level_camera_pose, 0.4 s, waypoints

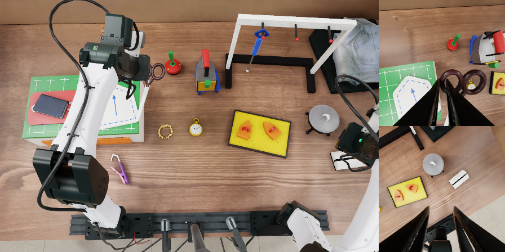R 406 663 174, 19 94 28, 85 -1 -53, 42. L -147 695 404, 12 90 41, 99 -8 -12, 12. Camera 903, 0 95 32, 100 0 0
R601666293519594528585499447042 L463674351512590541599492488012

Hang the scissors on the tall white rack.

L501660350519559579595470500000
